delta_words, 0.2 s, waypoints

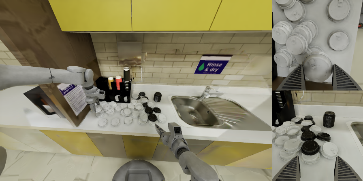R 190 541 319, -4 53 85, 100 0 5, 88. L -344 518 466, -13 98 12, -2 12 -99, 71. Base. Camera 647, 0 58 81, 100 0 0

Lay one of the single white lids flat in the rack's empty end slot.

R tipaway 0 open 1 L right 0 tipaway 0 close 4 B501500488
